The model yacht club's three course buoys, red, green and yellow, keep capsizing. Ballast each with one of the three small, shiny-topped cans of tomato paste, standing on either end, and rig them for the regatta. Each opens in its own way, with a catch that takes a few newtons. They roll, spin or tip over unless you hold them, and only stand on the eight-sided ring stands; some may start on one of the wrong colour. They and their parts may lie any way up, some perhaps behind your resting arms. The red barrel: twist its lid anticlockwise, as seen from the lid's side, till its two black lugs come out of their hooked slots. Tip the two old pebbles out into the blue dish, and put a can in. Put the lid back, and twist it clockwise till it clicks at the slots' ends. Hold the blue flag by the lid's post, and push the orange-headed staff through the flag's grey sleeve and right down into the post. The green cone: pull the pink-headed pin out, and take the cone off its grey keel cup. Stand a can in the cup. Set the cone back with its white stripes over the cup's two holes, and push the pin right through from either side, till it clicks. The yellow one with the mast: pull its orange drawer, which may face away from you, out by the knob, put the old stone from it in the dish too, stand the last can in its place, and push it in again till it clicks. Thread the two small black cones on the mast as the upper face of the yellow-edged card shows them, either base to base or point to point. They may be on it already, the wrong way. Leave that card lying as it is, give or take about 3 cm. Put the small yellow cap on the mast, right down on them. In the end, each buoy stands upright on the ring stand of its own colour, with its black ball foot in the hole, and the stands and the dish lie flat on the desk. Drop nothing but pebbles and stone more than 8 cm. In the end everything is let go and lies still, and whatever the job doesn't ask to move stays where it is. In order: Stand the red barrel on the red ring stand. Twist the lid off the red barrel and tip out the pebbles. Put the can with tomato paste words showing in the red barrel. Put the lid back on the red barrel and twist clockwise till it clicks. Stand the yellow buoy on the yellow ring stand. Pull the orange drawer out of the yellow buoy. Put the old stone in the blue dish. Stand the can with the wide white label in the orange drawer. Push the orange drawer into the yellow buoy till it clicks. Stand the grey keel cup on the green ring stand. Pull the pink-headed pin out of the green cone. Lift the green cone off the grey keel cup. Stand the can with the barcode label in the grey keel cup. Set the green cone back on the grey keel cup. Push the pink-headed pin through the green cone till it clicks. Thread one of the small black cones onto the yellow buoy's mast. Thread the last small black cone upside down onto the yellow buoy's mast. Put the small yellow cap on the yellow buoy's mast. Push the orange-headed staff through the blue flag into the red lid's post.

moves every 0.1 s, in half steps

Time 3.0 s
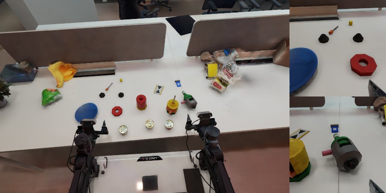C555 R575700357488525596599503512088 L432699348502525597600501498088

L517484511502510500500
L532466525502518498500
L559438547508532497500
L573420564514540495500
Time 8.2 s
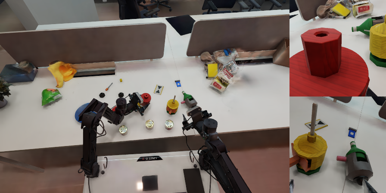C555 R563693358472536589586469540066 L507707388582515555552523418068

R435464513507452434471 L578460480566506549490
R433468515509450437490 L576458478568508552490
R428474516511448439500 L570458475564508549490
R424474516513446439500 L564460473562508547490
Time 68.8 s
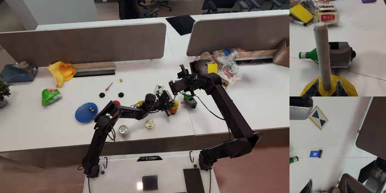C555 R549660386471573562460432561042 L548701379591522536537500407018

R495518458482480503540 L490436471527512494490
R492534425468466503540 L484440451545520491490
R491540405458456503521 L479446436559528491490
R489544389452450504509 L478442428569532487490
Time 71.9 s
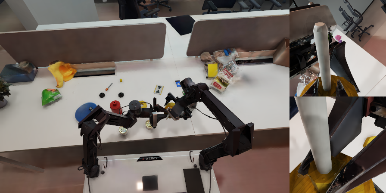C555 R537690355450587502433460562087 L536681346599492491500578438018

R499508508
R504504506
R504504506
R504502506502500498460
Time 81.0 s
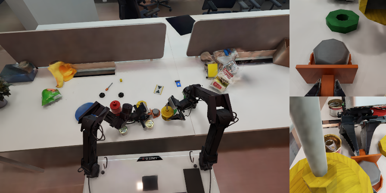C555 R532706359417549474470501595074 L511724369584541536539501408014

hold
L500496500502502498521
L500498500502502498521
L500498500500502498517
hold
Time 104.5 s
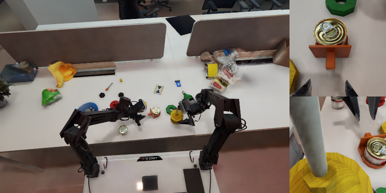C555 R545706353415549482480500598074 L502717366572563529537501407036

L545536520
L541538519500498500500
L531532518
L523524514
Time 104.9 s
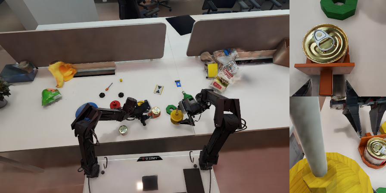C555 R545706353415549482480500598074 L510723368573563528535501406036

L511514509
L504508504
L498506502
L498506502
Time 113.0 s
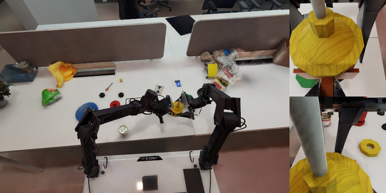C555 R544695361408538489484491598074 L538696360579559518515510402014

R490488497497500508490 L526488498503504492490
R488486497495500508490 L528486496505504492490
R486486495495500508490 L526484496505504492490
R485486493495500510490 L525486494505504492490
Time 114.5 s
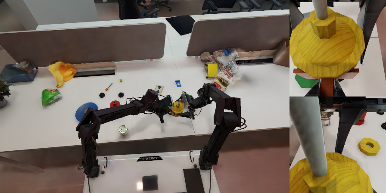C555 R544695361408538489484491598074 L539696360578560517515509402016

R484486495495500510490 L502504498500500500522
R488488495495500508490 L502504498500500500517
R494494500 L506498494
R496494502 L509498493
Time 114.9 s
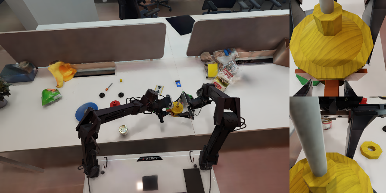C555 R543694360408536488484493598074 L538697361577561518516509402034

R496494502 L509500493
R496494502 L508498495
R496494502 L508498495
R496494502 L509498493
R504504504502502498490 L487484487
R512514505505500492490 L465470483
R514516505505500490490 L442470467
R514518503505498488490 L425482456
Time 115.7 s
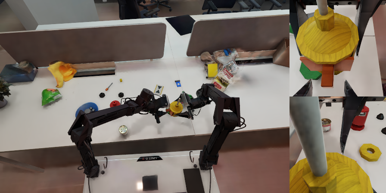C555 R542694361407534488485493599074 L533692358579559519516510402034

R514518503505498488490 L432502452
R514518501505498488490 L447506458
R491522513503496488490 L472508474
R466528523503494490490 L489506487
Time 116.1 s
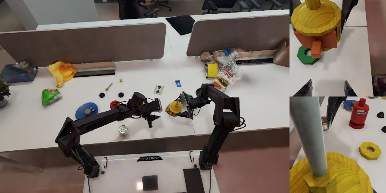C555 R542695361407536488485493599074 L523691352578559519516509402034

R428530543500490494490 L497506492
R407534557498490496490 L496506494
R392532568498492498490 L496504494
R386530569498494498490 L498502496
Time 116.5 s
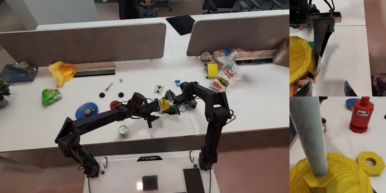C555 R522701370410537478475496597074 L522692351578559518516509402034

R386528571498494500490 L498502496
R384526573498492500490 L498504498
R392524570500494500490
R401520562500494500490
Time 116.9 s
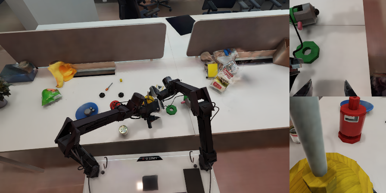C555 R503706379411536471469499595074 L522692351578559518515509402034

R426516552502496500490
R447512542502498500490
R476506528
R492500519
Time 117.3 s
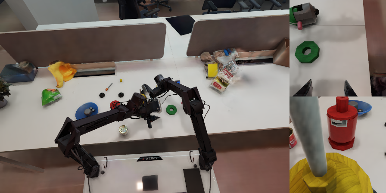C555 R491709385412536467466502594074 L522692351578560517515509402034

R501498514506502500490
R501498514508502503490
R501498514508502503490
R501498516508502503490
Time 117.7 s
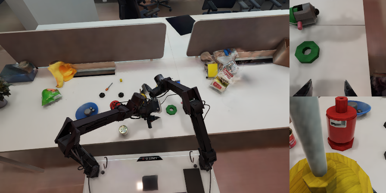C555 R491709386412535468466501594074 L522692351578560517515509402034

R501498512506502500490
R499500508
R500500504
hold
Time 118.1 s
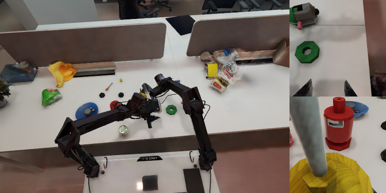C555 R491708387412535469467500594074 L522692351578560517515509402034

hold
hold
R500512502
R500524502
R500530500
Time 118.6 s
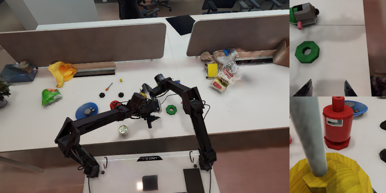C555 R491710387412536469467498594074 L522692351578560517515509402034

R502534500
R502530500
R502526500
R502518500
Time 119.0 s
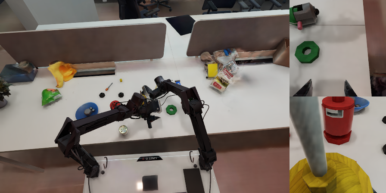C555 R491714387412536469467499594074 L522692351578560517515509402034

R500512500
R500506498
R502506498
R502506498498498498515
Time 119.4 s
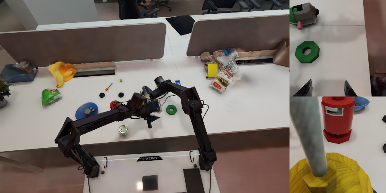C555 R491715387412536469467499594074 L522692351578560517515509402034

R500504498498498498515
R502504498500500498513
R502508498
R502506500
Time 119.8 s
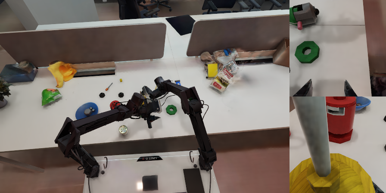C555 R491715387412535469466499594087 L522692351578560517515509402034

hold
hold
hold
hold
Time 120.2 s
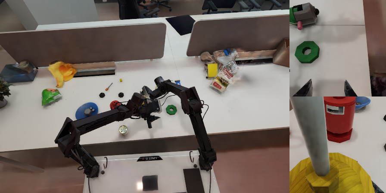C555 R491715387412536469466499594087 L522692351578560517515509402034

hold
hold
hold
R523490508
R549482516
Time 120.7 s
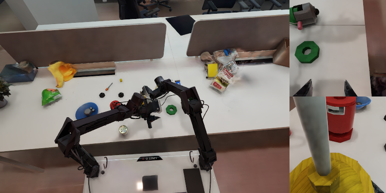C555 R492715387412537469466499594087 L522692351578560517515509402034

R575478522492508493500
R590478523485516487500
R611478521476530472500
R628472526471542464500
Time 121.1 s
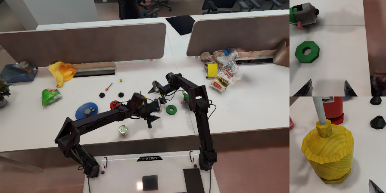C555 R512710393413545477480511597087 L522692351578560517515509402034

R638474527465548457500
R640480527459550455500
R643484523457552455500
R643478523459552455500
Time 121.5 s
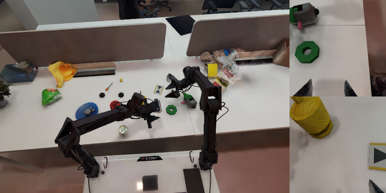C555 R539705400424564492518533593087 L522692351578560517515509402034

R641478519459552455500
R641480515457552455500
R637506489449552458500
R631532462443550461500
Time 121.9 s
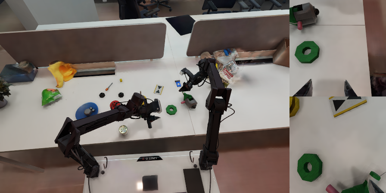C555 R565701402442582496556542571087 L522692351578560517515509402034

R615552435438546467500
R600558426442542471500
R573550436454532478500
R554534452465524483500
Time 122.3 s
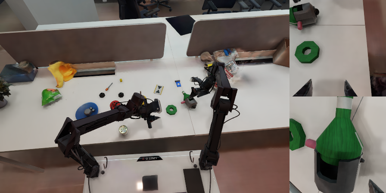C555 R583709391454587482578549540087 L522692351578560517515509402034

R526518474481514492500
R507510485490506497500
R499506492
R498504494
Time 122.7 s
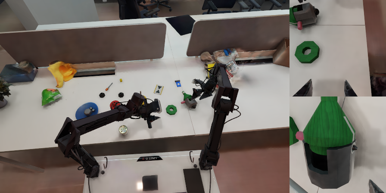C555 R585711389455587480580549534087 L522692351578560517515509402034

R500502496
R500502496
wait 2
R489522493
R477542490498498500500
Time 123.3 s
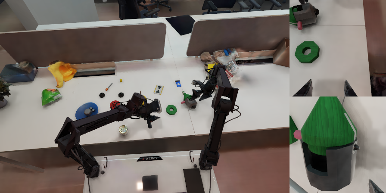C555 R584712388455587478580549533087 L522692351578560517515509402034

R472550494
R474548498
R482536501
R486528503
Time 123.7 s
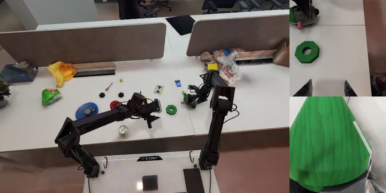C555 R579722386456587476580549534087 L522692351578560517515509402034

R492514503
R496504504
R496502506
R498502504
R498502504
R496502504
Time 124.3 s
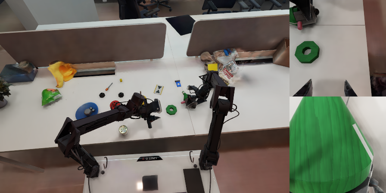C555 R579723386457587477581549534087 L522692351578560517515509402034

R498502504502500502460
R498502504502500502460
R498500500500500502460
R498500498498500502460
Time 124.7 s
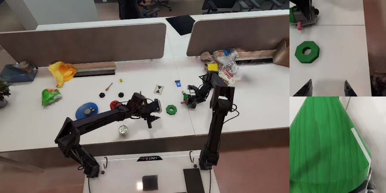C555 R579723386456587479580549534068 L522692351578560517515509402034

R500500498498500502460
R498500498498500502460
hold
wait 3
R500476500 L500484524492490495500
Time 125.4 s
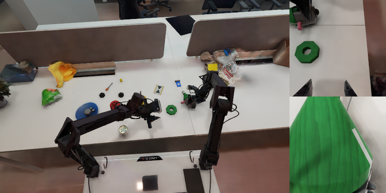C555 R578723386455587478580550534068 L522692351578560517516508402034

R500452500 L498468548485478489500
R479440510513494507490 L498446582474464480500
R458438519529486514490 L498432600466454475500
R427430538548476528490 L497426612462448471500
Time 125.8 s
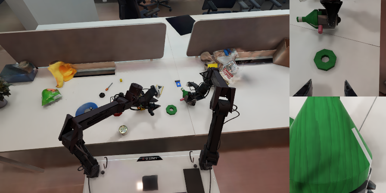C555 R574714388452586483575550542068 L522681367580553528538491408034

R406428549559470535490 L497426616458446471500
R397428556565466539490 L493450616460448471500
R397424558569466540490 L485472613462448471500
R397422558571466542490 L485494591472458476500
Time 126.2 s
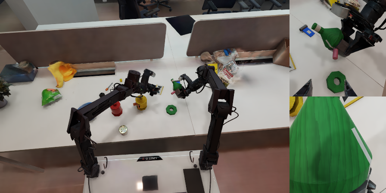C555 R559704395438578499556546569068 L521673386578548540558466426034

R397418558571466542490 L488500571479468480500
R401418556569466542490 L495496538491482487500
R406420553565468539490 L497494518498490494500
R426430542554474532490 L499490508
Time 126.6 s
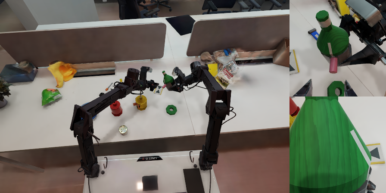C555 R540692405419558512529522593068 L520674395577545546564454439034

R443440532542480525490 L500494506
R468460520525488516490 L500496504
R487476513515496511490 L500496504
R493482508509498507490 L500496502
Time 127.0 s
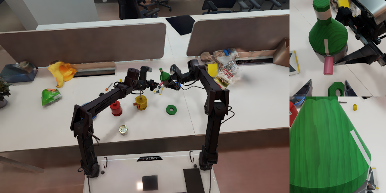C555 R535689408415551513523513597068 L520674395576545547565454439034

R493480508508498507490
R496478506508498507490
R496478506508498507490
R496484504506498504490
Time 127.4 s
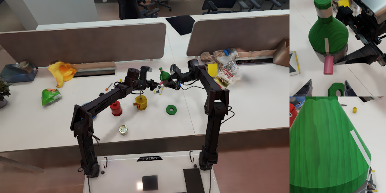C555 R535688408414550513522512597068 L520674395576545547565454439034

R498488502
R500492502
R500496502
R500496500
